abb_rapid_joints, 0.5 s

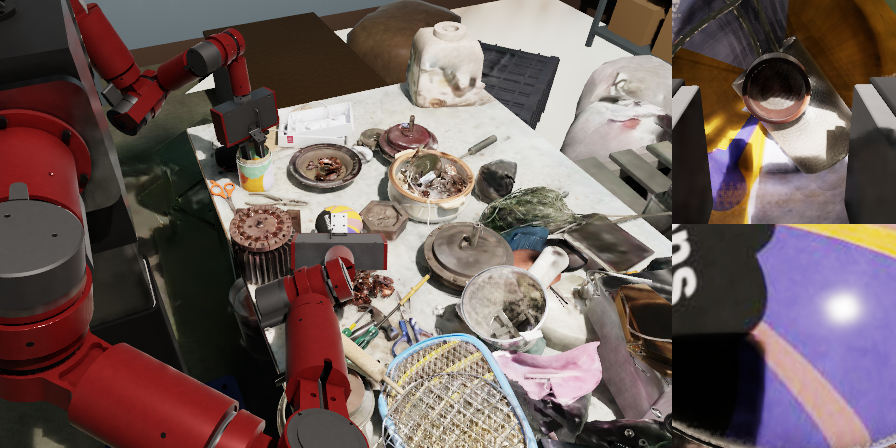R joints 165 -44 -15 114 51 -15 -158, 415 -175 169, 34 76 -55, 91 -41 0, 78. L joints -109 -93 138 -108 -16 117 16, 378 245 86, 3 -9 -100, -95 -31 0, 27. Camera 131 -800 849, 30 67 -68, 91 -41 0
T_ROB_R: MoveAbsJ [165.4,-43.6,-15.4,113.5,50.6,-15.4,-158.4], vmax, fine, tool0;
T_ROB_R: g_MoveTo 78.0;
T_ROB_L: MoveAbsJ [-109.2,-92.9,137.6,-108.1,-16.2,116.9,16.3], vmax, fine, tool0;
T_ROB_L: g_MoveTo 27.3;

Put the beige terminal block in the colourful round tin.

T_ROB_R: g_MoveTo 75.3;
T_ROB_L: MoveAbsJ [-120.2,-101.6,137.0,-98.1,-19.1,119.6,13.3], vmax, fine, tool0;
T_ROB_L: g_MoveTo 26.2;
